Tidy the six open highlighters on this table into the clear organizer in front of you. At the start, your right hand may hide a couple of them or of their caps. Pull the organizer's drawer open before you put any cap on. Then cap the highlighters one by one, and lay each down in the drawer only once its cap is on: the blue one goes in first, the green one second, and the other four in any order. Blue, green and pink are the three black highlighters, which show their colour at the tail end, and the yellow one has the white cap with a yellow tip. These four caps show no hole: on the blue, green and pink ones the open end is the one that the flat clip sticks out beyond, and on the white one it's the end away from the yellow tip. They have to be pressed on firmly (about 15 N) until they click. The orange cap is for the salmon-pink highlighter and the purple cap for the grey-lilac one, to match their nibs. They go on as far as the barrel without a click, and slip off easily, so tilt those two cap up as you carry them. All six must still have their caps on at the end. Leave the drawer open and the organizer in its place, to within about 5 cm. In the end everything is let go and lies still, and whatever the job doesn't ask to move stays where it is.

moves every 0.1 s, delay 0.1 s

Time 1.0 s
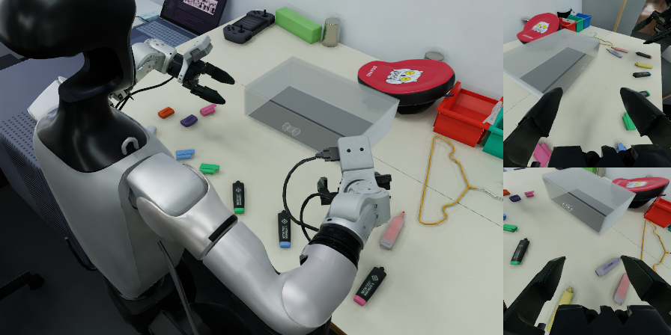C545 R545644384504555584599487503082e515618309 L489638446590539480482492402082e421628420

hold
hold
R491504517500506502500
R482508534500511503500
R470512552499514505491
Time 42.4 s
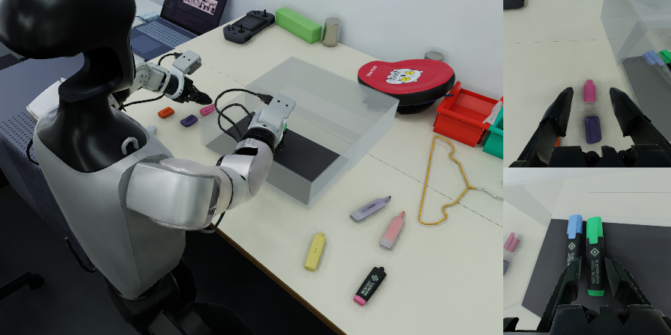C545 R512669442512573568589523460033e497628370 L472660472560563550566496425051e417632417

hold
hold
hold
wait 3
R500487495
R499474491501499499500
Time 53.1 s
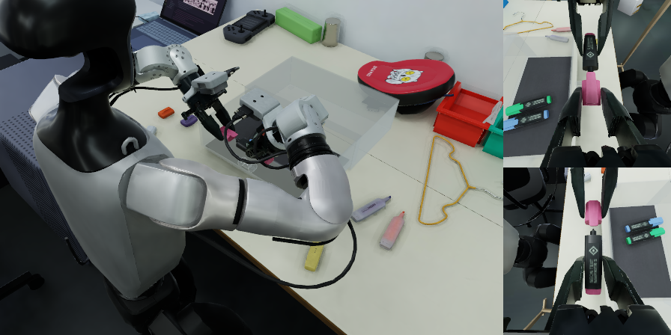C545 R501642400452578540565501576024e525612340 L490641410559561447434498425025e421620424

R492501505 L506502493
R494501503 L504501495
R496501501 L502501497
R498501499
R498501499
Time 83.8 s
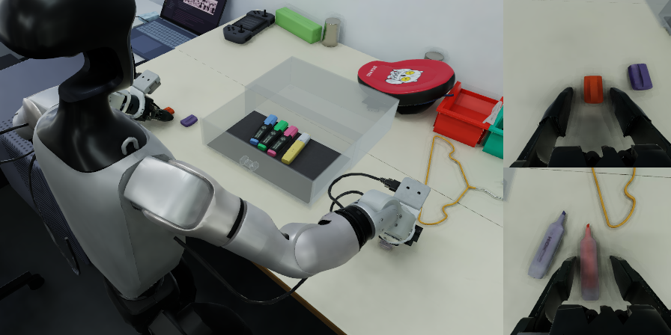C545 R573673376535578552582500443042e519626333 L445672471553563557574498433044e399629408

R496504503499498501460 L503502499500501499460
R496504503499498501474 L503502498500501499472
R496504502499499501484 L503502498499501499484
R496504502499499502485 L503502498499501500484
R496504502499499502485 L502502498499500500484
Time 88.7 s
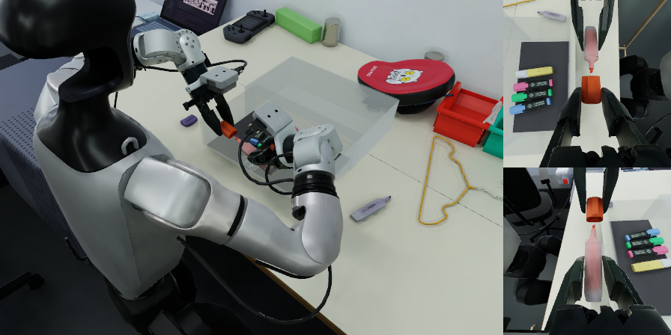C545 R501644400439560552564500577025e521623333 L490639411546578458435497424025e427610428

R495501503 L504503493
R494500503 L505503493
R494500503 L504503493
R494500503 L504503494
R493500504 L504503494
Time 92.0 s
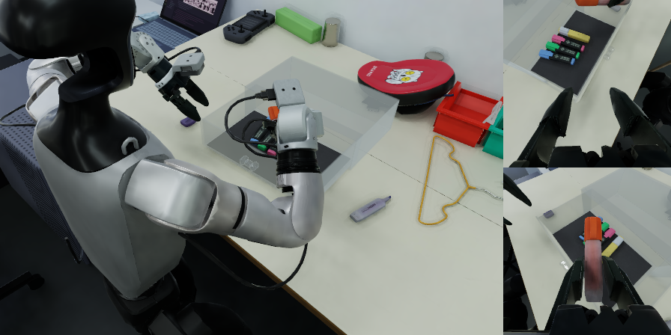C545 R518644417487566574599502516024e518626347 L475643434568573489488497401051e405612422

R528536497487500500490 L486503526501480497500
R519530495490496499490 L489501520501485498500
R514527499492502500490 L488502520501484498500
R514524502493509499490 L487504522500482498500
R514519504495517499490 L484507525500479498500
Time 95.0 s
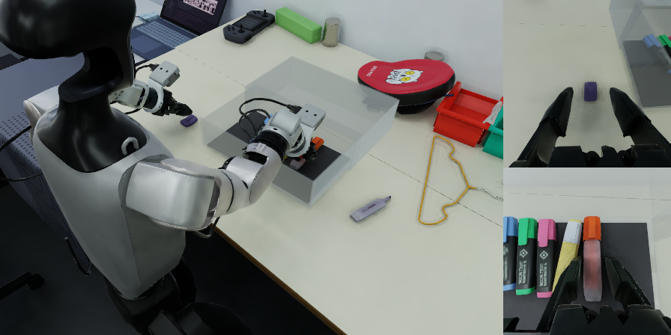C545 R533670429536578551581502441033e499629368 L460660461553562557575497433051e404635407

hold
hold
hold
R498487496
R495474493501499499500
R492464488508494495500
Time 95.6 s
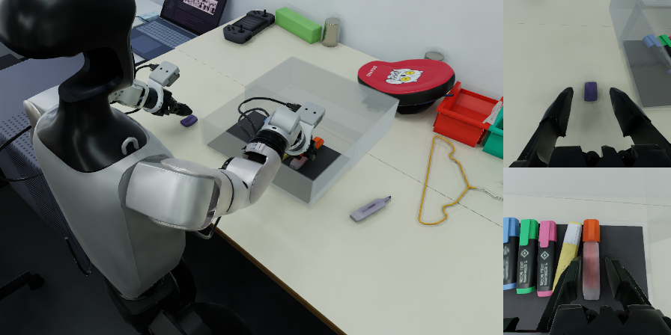C545 R533666428538577551581499442033e499631365 L460660461553562557575497433051e404635407

R489462485515489491500
R490460485521485486500
R489459488525483485500
R502463479522491488506
R516464469519500491506
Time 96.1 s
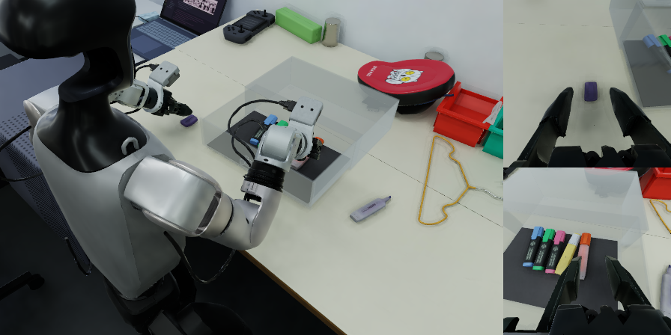C545 R534652418541553574588497454035e500640352 L460660461553562557575497433051e404635407

R533473459511511496511
R545482451504520500508
R549502450498524505509
R551519448494526509506
R545535457492524511500
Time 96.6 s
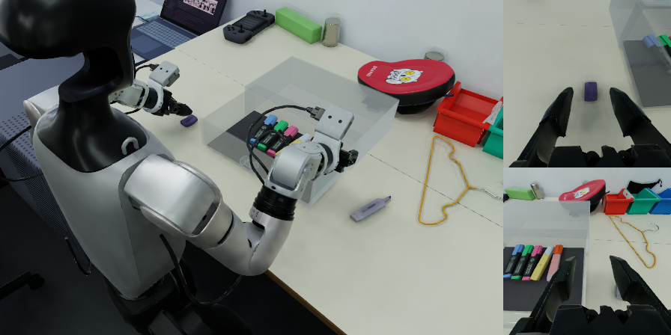C545 R551645401560547565574499433050e502642343 L460660461553562557575497433051e404635407

R538547463491521513500
R527542474493516510500e503499496
R520533481495512508500
R511519489498506505500
R504511494499503504500
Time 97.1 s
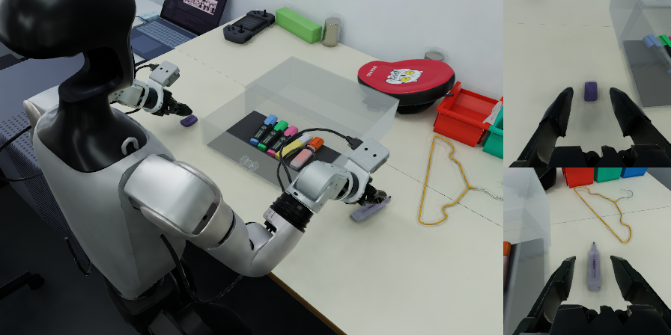C545 R562660390565561545558499419051e504641342 L460660461553562557575497433051e404635407

R502503497
R500503497
R500504497
R500504497
R500504498
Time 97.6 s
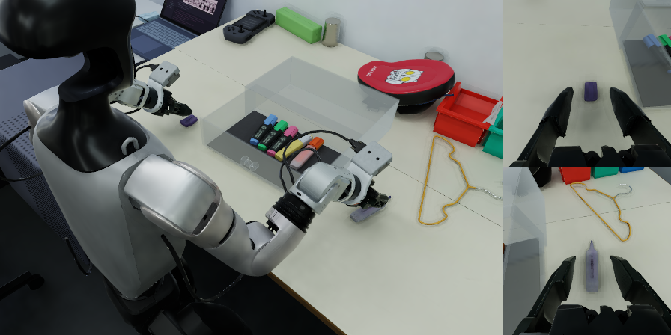C545 R563660390565561545557499418051e504641342 L460660461553562557575497433051e404635407

R500502498
R500501498
hold
hold
hold
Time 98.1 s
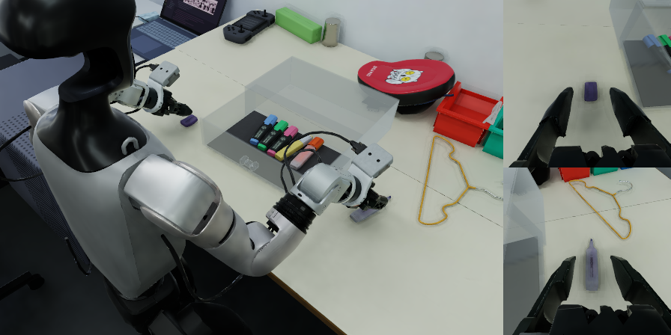C545 R562661389564562545557500418051e505640343 L460660461553562557575497433051e404635407

hold
R502509501497501505500 L502509502500501500500
R504518502493501510500 L504518503
R503517502494501510500 L503517504
R502517500494501509500 L504516503499501500500
R502516501495501508500 L504515502
R503515502495501508500 L504515502
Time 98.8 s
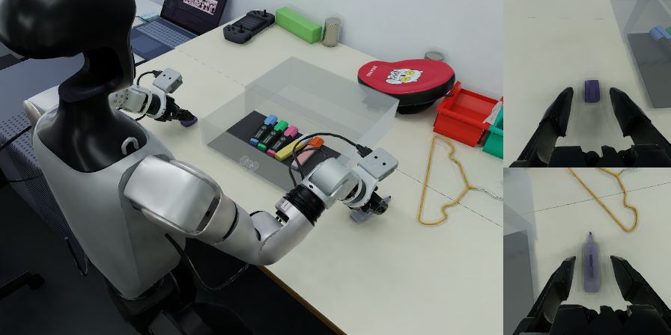C545 R563667390556573538556500417051e507637346 L461666462554563556574498432051e405636406

R503513501495501507500 L504512502500501499500
R503508501496501504500 L504508502
R502507501 L504507501
R502506501 L503506500
R502506502 L503506500
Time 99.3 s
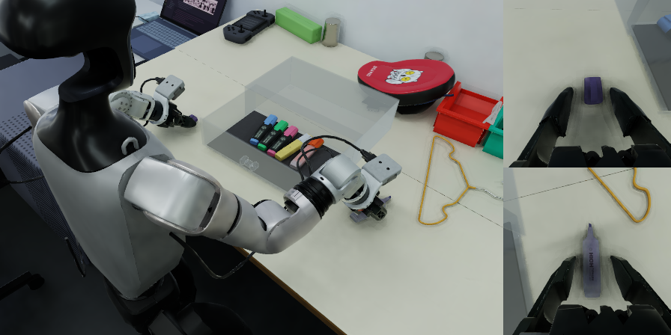C545 R564672390551579534554501416051e510635348 L461671463554563556573497432051e406637406

R501507502 L502506500
R501505501499500500460 L502505500500500500460
R500504501499500501460 L502503500500500500460
R497504501499499502472 L502502500499500500472
R496504501499499501485 L502501500499500499484
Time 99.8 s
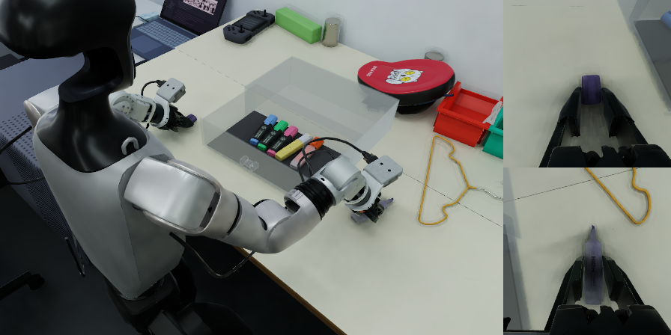C545 R565673390553578534554500416024e510635349 L461672463554563556573498432025e406637406

R496504501499499501485 L502501499499500499484
R497503501499499501485 L502501499499500499484
R497504501
R497503501
R497503500
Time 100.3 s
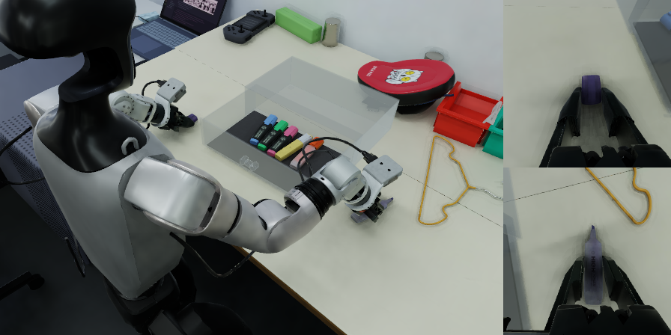C545 R565673390553578534554500416024e510634348 L462672463555562556573497432025e406637406

R497503500
R501488497501497499490 L500490499500502500490
R505474494502494498490 L500478499500503501490
R509456494507485491490 L501461499499513502490
R512443497513478485490 L502450499499521502490
R504442501515471484490 L505453492498526502490
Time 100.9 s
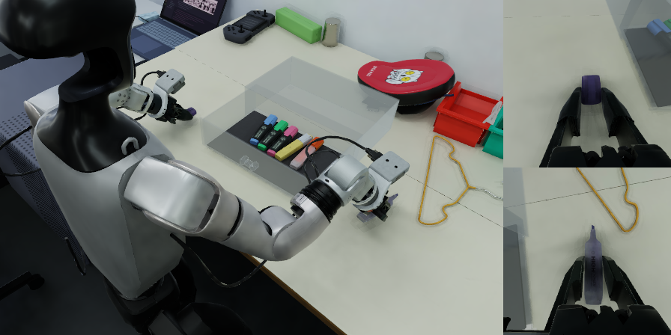C545 R568663386552574544565499424024e513633341 L461661463559565548563500423025e404631410

R497443507517468486490 L510461484496528502490
R484451511516467490490 L514471475497529503490
R474459512514466493490 L515478470497528504490
R460470514510465496490 L518485464498528504490
R453478514506464497490 L521486461500529503490
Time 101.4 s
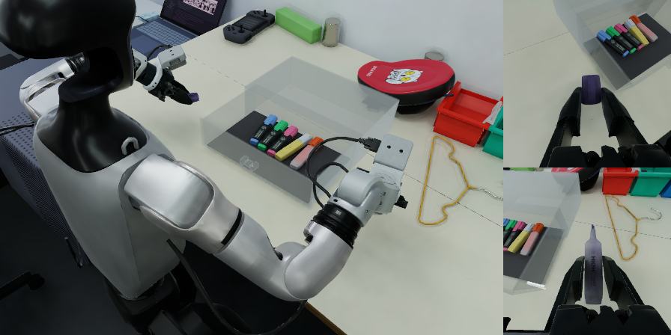C545 R560648387528558577593502464024e517628325 L468648452571569515525496403025e403618418

R445486516503464498490 L521489459501529504490
R443489514502465498490 L521490459501528505490
R442492513501465498490 L520491460502528505490
R442492512501465497490 L518493460501527506490
R443493512500465497490 L518494459501528505490
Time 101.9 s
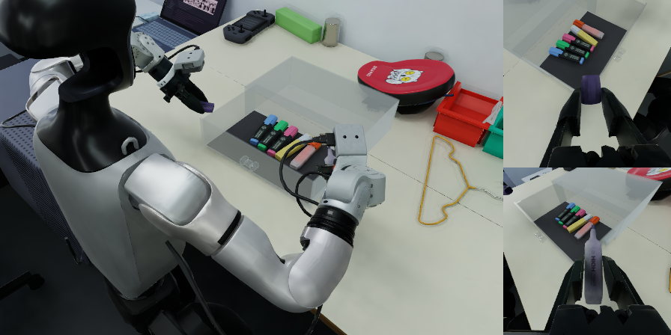C545 R533646393482558580598505519024e518624321 L478642433567573484480497402025e409613423

R444493512501465496490 L518494459502528505490
R445495511500466496490 L517495461503527505490
R445496510500466496490 L518494462503526505490
R452496509501470497490 L515495469503522504490
R459497508501474497490 L512496475502518504490
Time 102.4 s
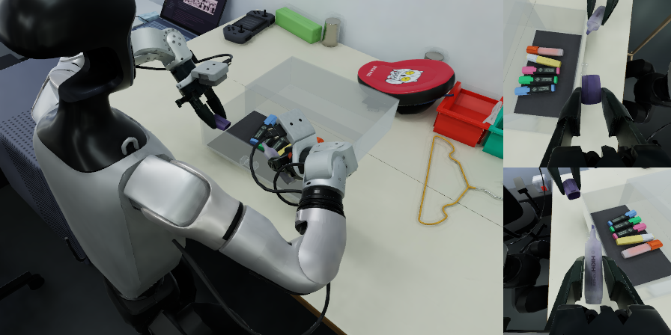C545 R507645397445560558574504567024e520623327 L487639414550577460441497420025e421610427

R478497505502485497490 L506498488502509502490
R494496503502494498490 L503498497501503500490
R503495502503500498490 L501498502
R504493503503501498490 L502498503
R505493504504501498490 L502497503
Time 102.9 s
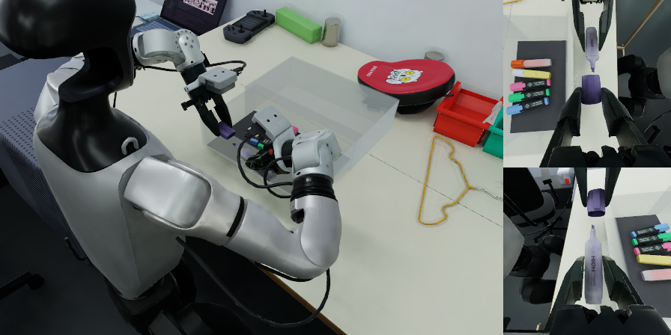C545 R501646398437560549564504577024e521623331 L488639411545578457434496425025e426609428

R505493504503501498490 L502497503
R505493504503501499490 L502498503
R504496503 L501498502
R503498501 L501498502
hold
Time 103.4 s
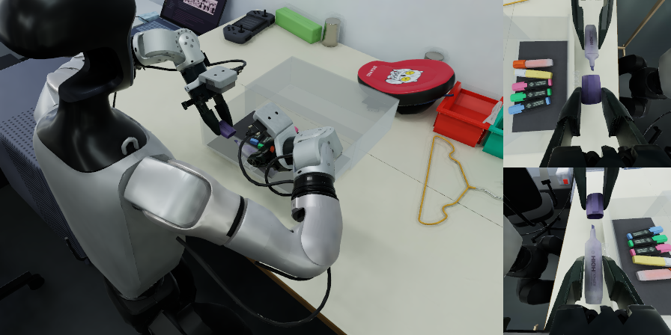C545 R502644398438560551565502576024e521623332 L489638412545578457435497424025e426609428

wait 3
R499499502 L501501498
R498498503 L502502497
R496498505 L504502495
R494499505 L505503493
R494499504 L504503493
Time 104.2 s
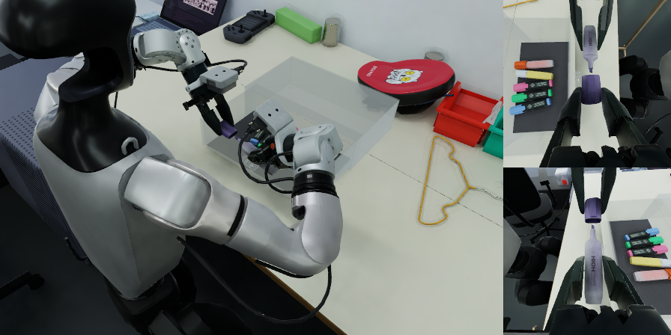C545 R502643400439560552565501576024e521623333 L490639411546578458435497424025e427610428

R493499504 L504503494
R492499505 L505503493
R492499504 L505503493
R492499504 L504504494
R491499504 L504504494
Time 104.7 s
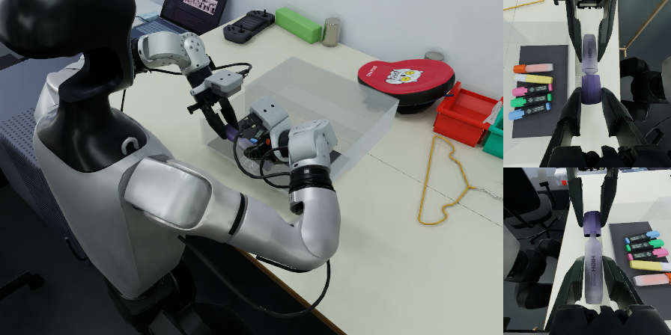C545 R500643402439560552565501576024e521623335 L492639409546578458435497424025e429611428

R492499504 L504503494
R494499502 L502502495
R495499501 L501501496
R495499501 L501501495
R494498501 L501501495
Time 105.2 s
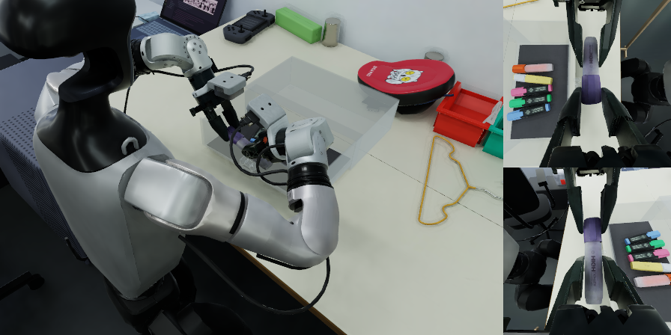C545 R499643403440561552566502575024e521623336 L493640408546579459436497423025e430611428

R495499501 L501501495
R495498501 L501500495
R495498501 L501500496
R496498501 L501500497
R496498501 L501500497
R496498501 L501500497500502500522
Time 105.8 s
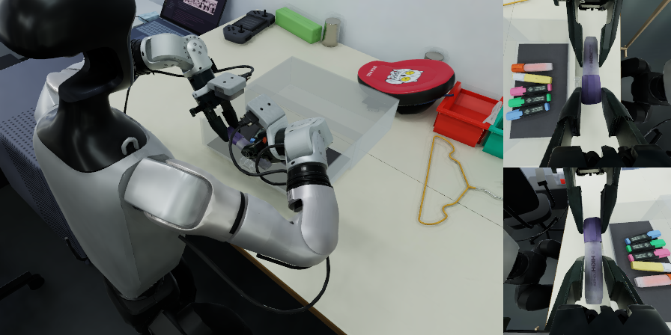C545 R499643403440561552566502575024e521623336 L493640408545579459436497423025e430611428

R496498501 L502500497500502500522
R498498500 L494498504500501500521
R502501499 L484496515500499501508
R510502503499509500490 L477492520
R518503507498517499490 L476488521
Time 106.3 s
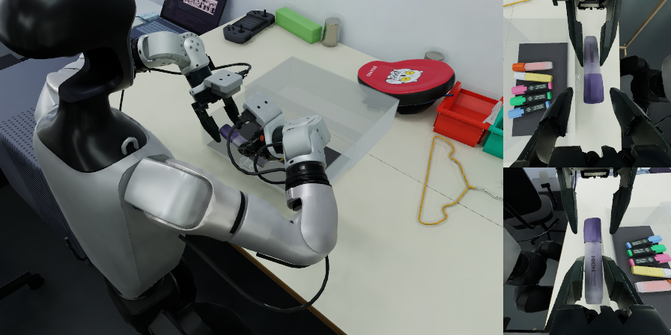C545 R498642403440560552566501575024e521623337 L489639411545579458435497424052e426610428

R522502510498522500490 L479492518498495497500
R523503510498523500490 L484496515495489494500
R524503509498523501490 L487498512494485493500
R524503509498523501490 L489496512495485491500
R524503509498523501490 L489496513496485491500
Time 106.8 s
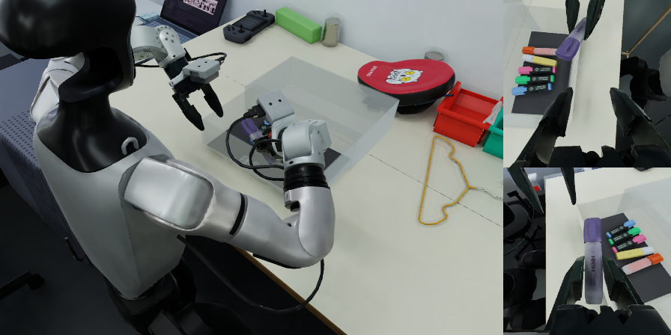C545 R507643408460562568587502549024e520626338 L481638418556573462447496415052e413610425

R525504509498524500490 L489495513496485491500
R526504508498524500490 L490494513497484490500
R526504507498524501490 L490494513498484490500
R526505507498524501490 L490494513498485490500
R527505507497524500490 L490493514499485490500
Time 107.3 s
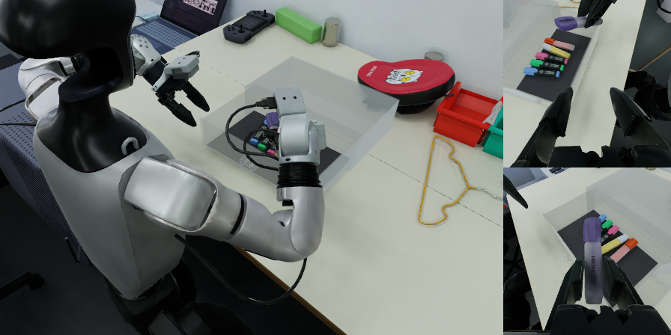C545 R515644414483562577598505518024e516629343 L475639424573563474470495405052e402611420

R529506506497525500490 L494493510500490493500
R529506506497525499490 L498493506501496496500
R527509505495524500490 L500495502
R525512505494523499490 L498500501
R518523501489521499490 L498500501
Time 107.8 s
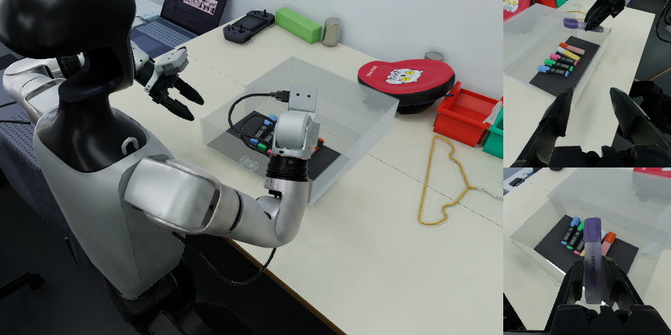C545 R525646418508565575598507483024e510633352 L474637426579558480477497403052e398611416

R512532498485519499490 L498501501
R512533498484517496490 L498501501
R511530501485515494490 L498501501
R516521504488515490490 L499501501
R523515505490517486490
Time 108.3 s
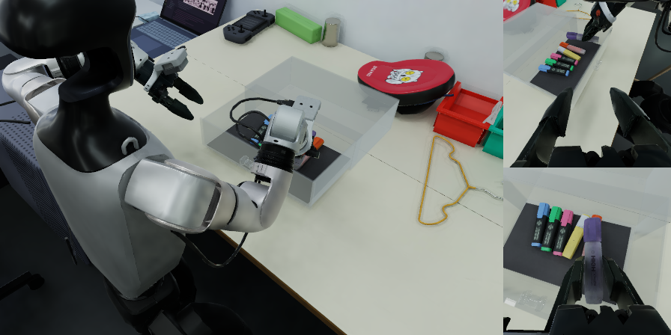C545 R529659419529578556591496458024e503633360 L474637427579558480478497403052e397611416

R523511504491518485490
R521511504492518486490
R518510503492518488490
R516509502492516489490
R513507501493513491490
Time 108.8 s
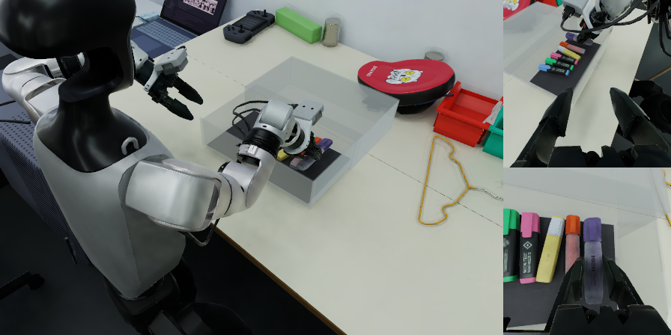C545 R537664421553577536575478437024e497630368 L473637427579559480478497403052e397611416

R510506500495507493490
R507505501497503494490
R505503502498501495490
R505502503499501495490
R504502504499500495490
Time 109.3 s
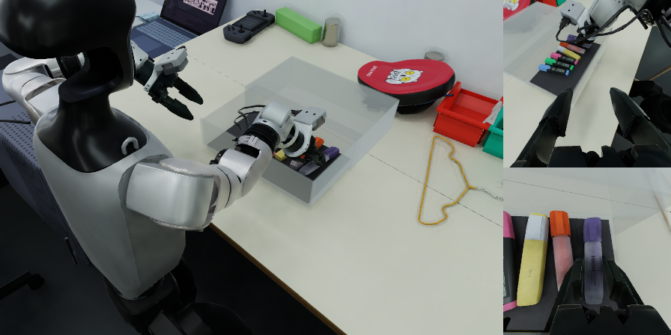C545 R539669420558577527568473432024e495627371 L474637427579559480478497403052e398611416

R503500504499499495490
R502498503499499496514
R501498502499498497509
R500498502498498497505
R499499501498498497500
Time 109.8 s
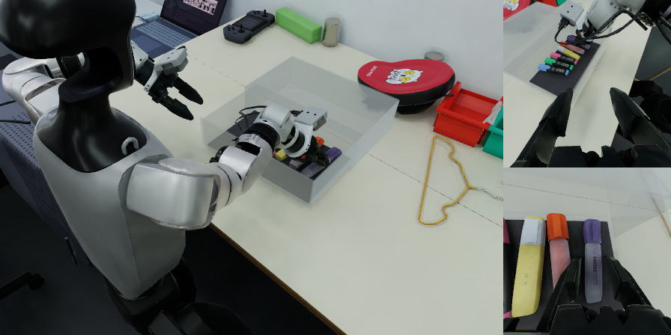C545 R540669421560575527566472431033e496626371 L474637427579559480478497403052e398611416

R499499501498498498500
hold
hold
hold
hold
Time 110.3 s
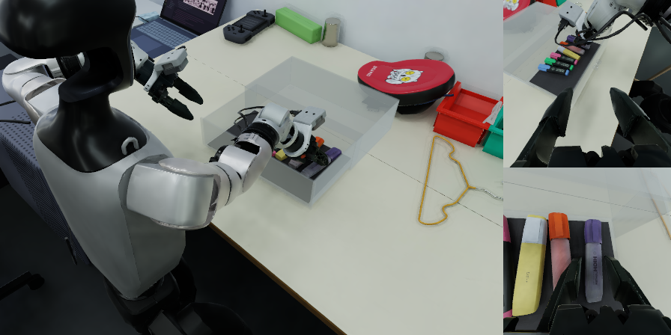C545 R540669421561575527567470432033e495626372 L474637427579559480478497403052e398611416

hold
hold
R496488498
R493476497501499500500
R493466497505494500500
R492464498509488502500
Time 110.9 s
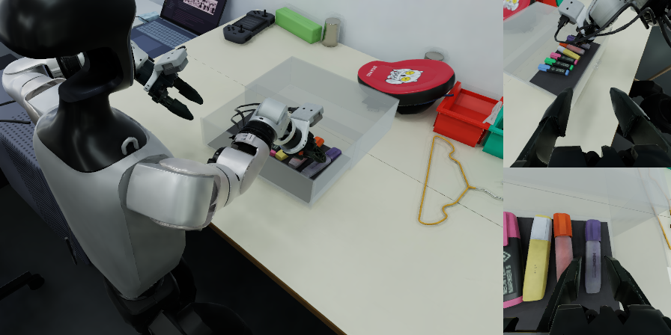C545 R538663420560575528569470434033e496628370 L474637427579559480478497403052e398611416

R492469500511484504500
R491473502511482505500
R490478503511481507500
R489480503511481508500
R487479502512482508500
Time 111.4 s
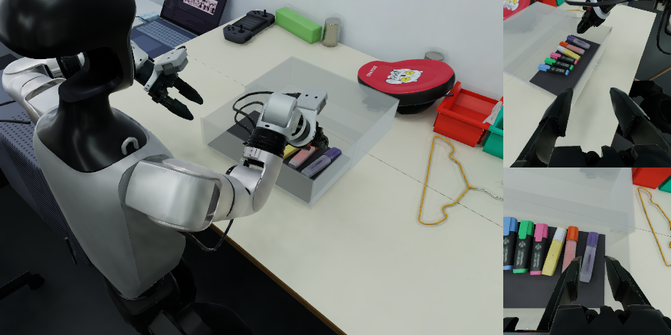C545 R537652419545573552584485449033e502631363 L474637427579559480478497403052e398611416

R485478501512482508500
R482474498515485506510
R479471496518489503510
R476470495520495500515
R479468494520500496510
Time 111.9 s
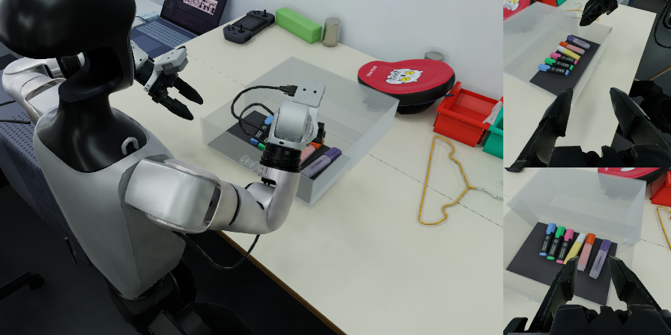C545 R529643418529562573594499465046e507633356 L474637427579559480478497403052e398611416

R488477496514501497505
R497487497508501498500
R503495498503501500500
R503497499
R502498499
